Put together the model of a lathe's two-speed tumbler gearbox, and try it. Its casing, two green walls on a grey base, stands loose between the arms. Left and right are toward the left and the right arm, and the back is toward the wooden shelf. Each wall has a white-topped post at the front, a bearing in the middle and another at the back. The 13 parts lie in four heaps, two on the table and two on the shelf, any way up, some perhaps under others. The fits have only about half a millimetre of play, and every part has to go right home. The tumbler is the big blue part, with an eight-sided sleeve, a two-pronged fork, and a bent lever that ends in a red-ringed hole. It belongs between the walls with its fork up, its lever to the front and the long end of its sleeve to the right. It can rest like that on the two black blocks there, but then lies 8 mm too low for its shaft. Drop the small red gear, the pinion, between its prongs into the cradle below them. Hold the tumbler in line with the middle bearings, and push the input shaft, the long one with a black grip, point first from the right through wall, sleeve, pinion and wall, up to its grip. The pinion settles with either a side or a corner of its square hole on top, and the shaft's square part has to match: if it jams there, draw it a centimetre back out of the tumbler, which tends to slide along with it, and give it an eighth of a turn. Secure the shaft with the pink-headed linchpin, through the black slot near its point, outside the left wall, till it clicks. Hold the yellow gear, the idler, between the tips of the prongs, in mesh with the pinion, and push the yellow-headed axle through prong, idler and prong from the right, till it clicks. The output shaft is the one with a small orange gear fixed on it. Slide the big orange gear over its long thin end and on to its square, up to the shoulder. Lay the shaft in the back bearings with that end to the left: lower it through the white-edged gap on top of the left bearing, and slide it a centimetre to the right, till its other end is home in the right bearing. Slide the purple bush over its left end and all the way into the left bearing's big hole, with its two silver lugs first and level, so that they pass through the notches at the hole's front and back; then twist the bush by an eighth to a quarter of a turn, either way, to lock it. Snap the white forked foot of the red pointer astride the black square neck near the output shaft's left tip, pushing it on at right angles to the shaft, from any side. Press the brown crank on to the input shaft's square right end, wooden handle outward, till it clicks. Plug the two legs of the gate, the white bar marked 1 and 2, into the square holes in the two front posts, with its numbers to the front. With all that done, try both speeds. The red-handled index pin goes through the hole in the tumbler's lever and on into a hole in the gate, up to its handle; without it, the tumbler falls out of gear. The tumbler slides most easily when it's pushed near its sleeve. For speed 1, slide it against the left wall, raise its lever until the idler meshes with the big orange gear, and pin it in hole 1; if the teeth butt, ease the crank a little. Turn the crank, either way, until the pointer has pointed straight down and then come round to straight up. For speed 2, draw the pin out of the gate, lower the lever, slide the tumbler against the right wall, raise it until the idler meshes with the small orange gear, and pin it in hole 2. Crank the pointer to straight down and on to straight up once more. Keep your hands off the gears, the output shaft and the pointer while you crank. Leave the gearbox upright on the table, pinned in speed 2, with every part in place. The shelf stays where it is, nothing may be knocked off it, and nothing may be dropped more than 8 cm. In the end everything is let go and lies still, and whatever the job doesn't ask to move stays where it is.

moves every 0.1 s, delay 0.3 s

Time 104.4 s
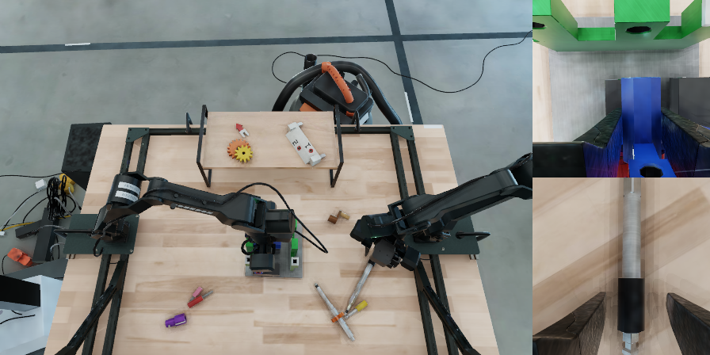C564 R575756305480593469415500553041 L501743312527596495496496400024

R499504499500500500468
R500503499500500500468
R501502500500500500479
R501501500500500500490
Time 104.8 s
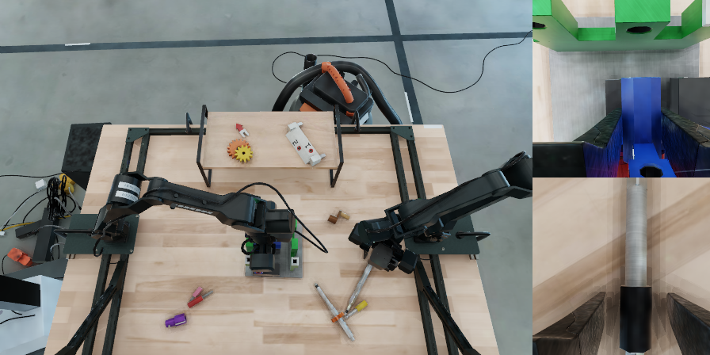C564 R574760303480593469415499553030 L501743312527596495496496400024

R501501500500500499490
R501501500500500499490
R500494501
R501489501
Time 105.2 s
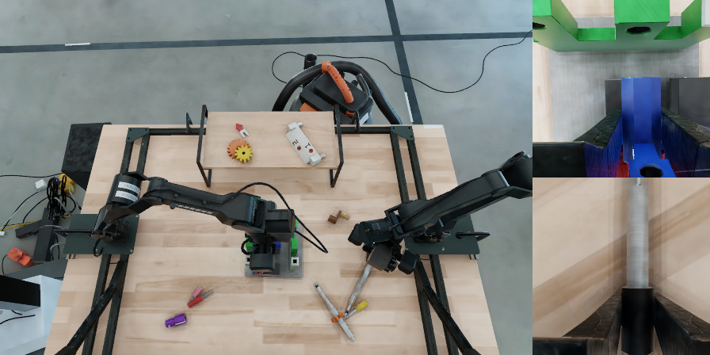C564 R574760303479593469415499553020 L501743312527596495496496400024

R500487500
R501490499
R500491499
R499492500
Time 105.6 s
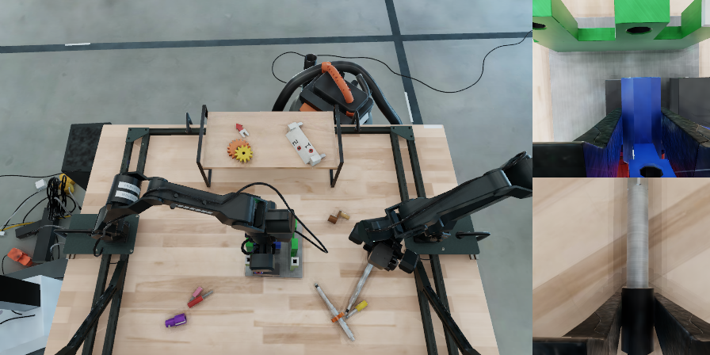C564 R574757304480593469416500554020 L501743312527596495496496400024

R499494500
R500495500
R500495500
R500494500
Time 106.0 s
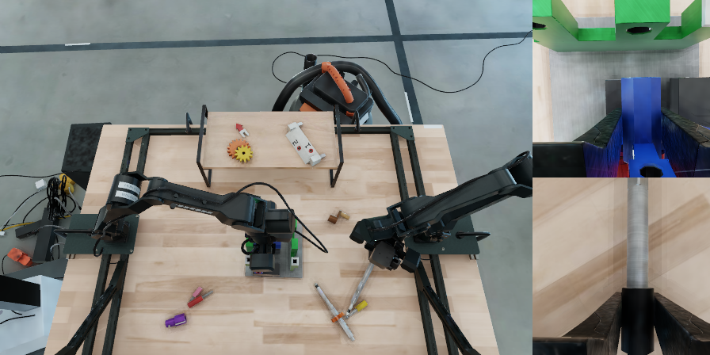C564 R574754303480593469415500553020 L501743312527596495496496400024

R500495500
R500497500
hold
hold
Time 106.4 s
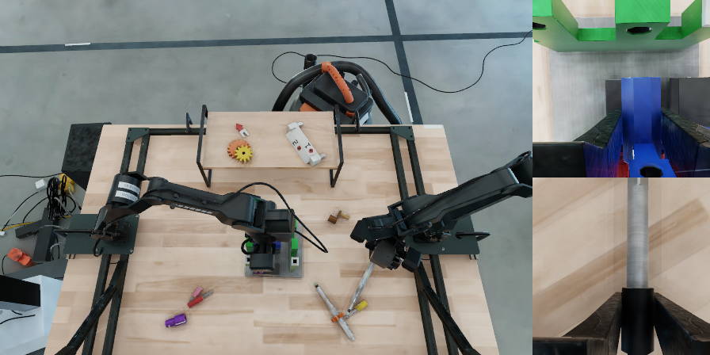C564 R574752303480593469415500553020 L501743312527596495496496400024

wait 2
R498491501504506503490
R497483502508513505490
R495480504510517506490
R495482504510517506490
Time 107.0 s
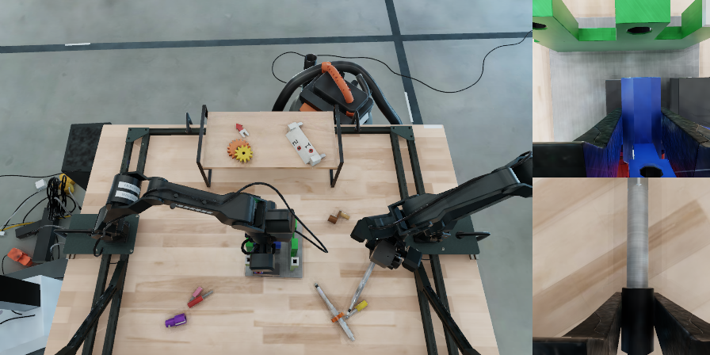C564 R574750303479593470416498554020 L501743312527596495496496400024

R495484504511516506490
R495487504510516506490
R495489505510516506490
R495491505510516506490
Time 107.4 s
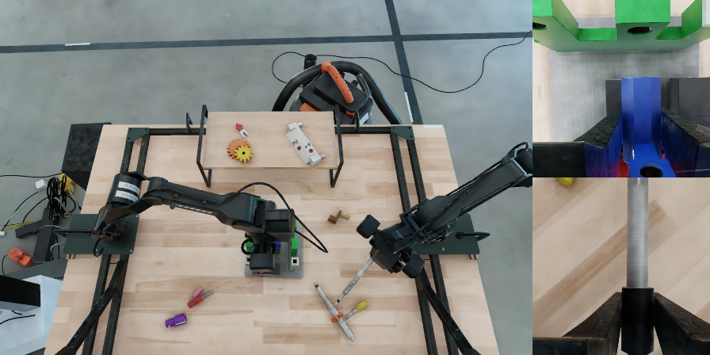C564 R572744305468594488429484569020 L501743312527596495496496400024

R495493505511516506490
R495495504510516506490
R494497505510516506490
R494498504510516506490
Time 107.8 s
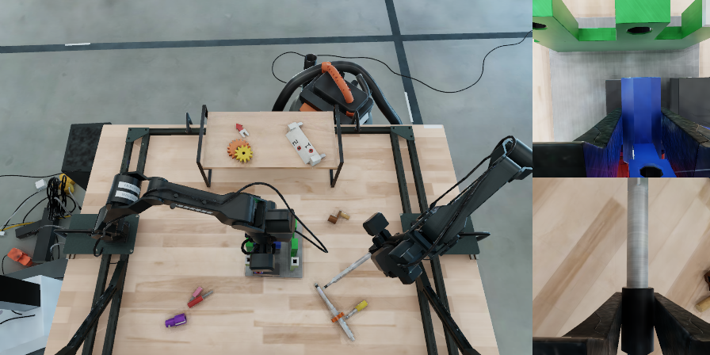C564 R570739307459590513450466579020 L501743312527596495496496400024

R495499505511516506490
R496500504511516506490
R496502504510515505490
R496502503509514505490
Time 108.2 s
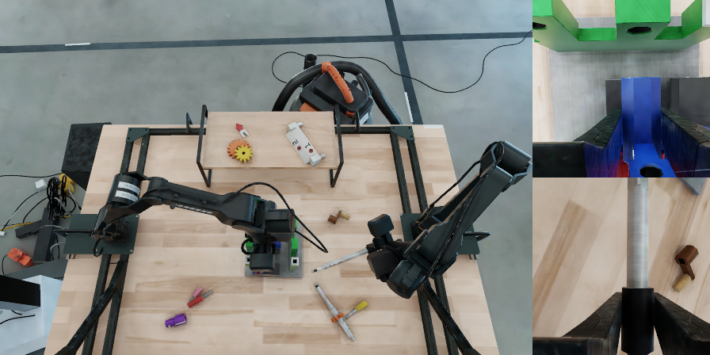C564 R568738309457583536471450582020 L501743312527596495496496400024

R497502503507510504490
R497502502506509504490
R498503503507510504490
R497503503507511504490
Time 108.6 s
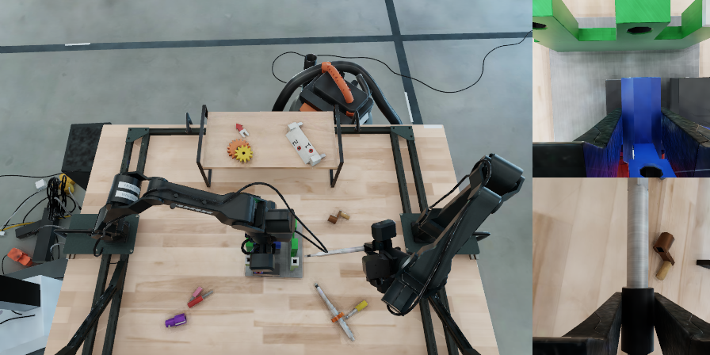C564 R566739310460576552489440579020 L501743312527596495496496400024

R499502501504506502490
R500501501
hold
hold
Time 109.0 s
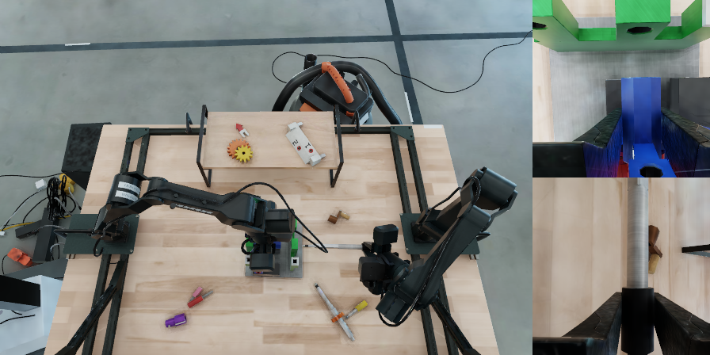C564 R566740311464569563502433574020 L501743312527596495496496400024

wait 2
R499501499500500501490
R498502498
R493502499
R487501500500501501490
R475500501
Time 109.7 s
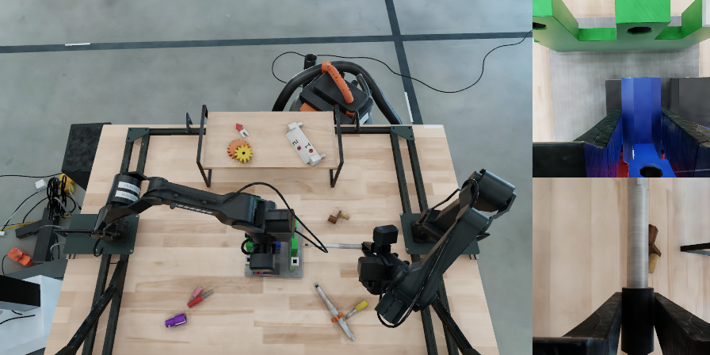C564 R565740311464568564503432574020 L501743312527596495496496400024

R467499502
R475498502
R474499501
R469499502
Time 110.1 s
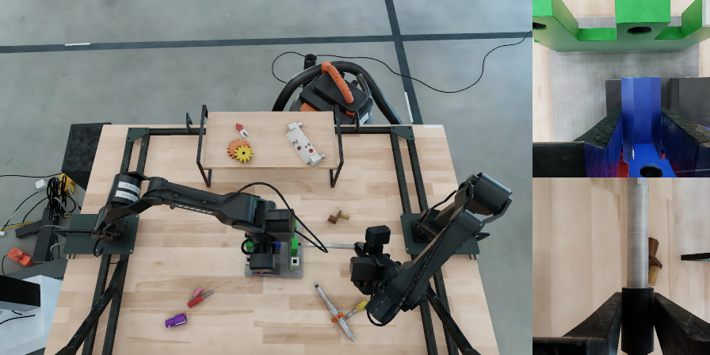C564 R557740311464568564504432574020 L501743312527596495496496400024

R475499502
R476498501
R475499501
R474499502
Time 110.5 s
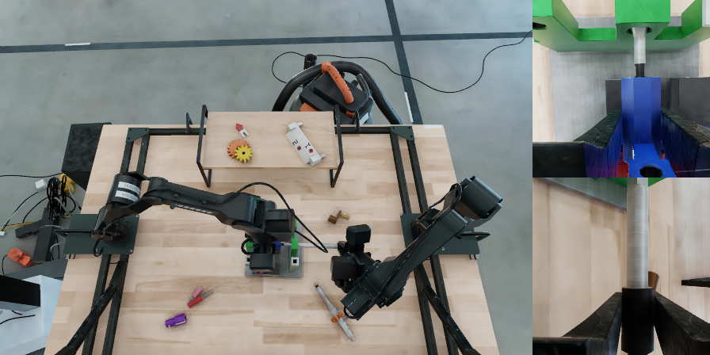C564 R546740312464568564503433574020 L501743312527596495496496400024

R485499501
R488499501
R487499501
R486499501
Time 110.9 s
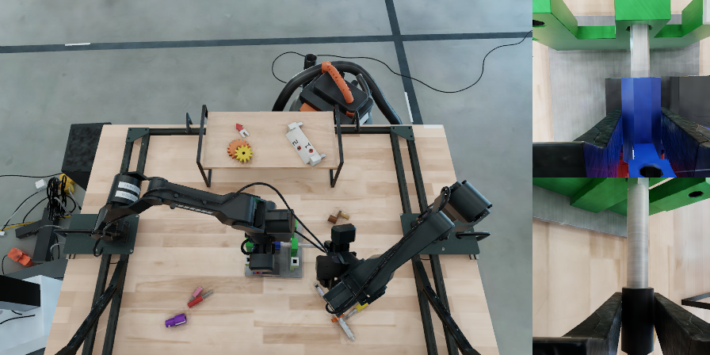C564 R539740312464568564503433574020 L501743312526596495496496400024

R489499501
R491499500
R493499500
R493499500
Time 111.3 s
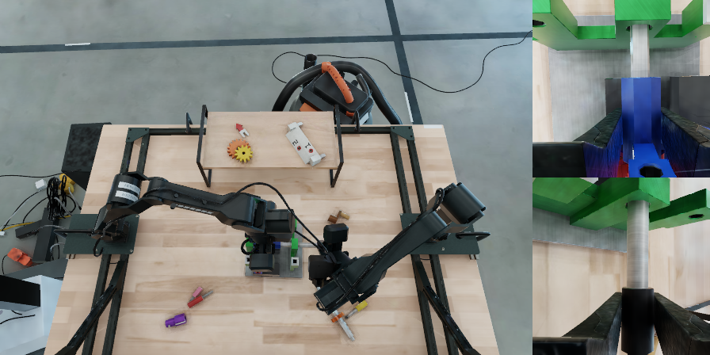C564 R534740312465569563502433574020 L501743312526596495496496400024

R494499501
R494499500500500502490
R494499500
R495499501
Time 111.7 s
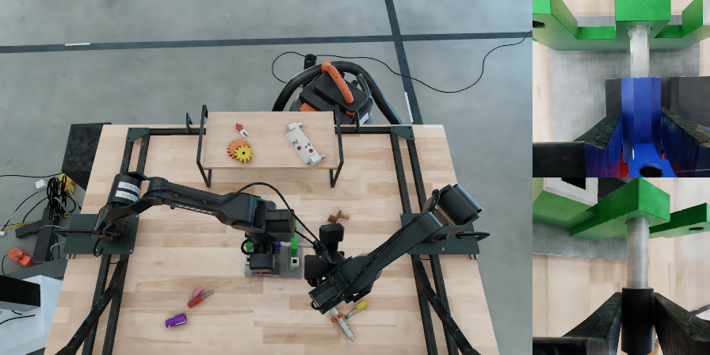C564 R531740312465569564503433574020 L501743312526596495496496400024

R497498500
hold
hold
hold
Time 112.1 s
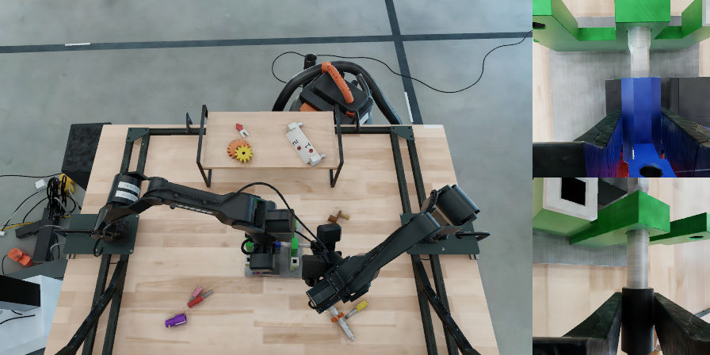C564 R530740312464568564503433574020 L501743312527596495496496400024

hold
R497499500
R495500500
R494500501
R495499501
R495499501
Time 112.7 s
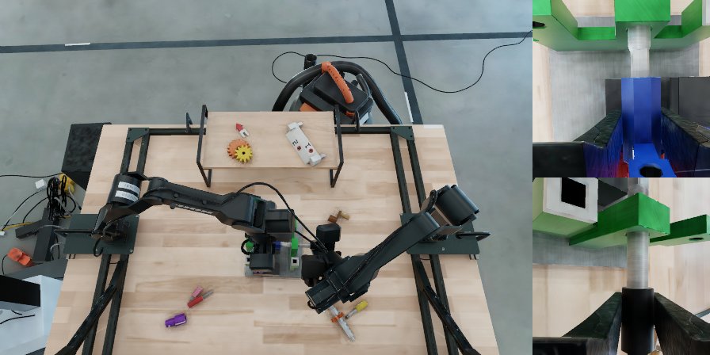C564 R530740312464568564503433574020 L501743312526596495496496400024

R495499500
R495499500
R495500501
R494499501
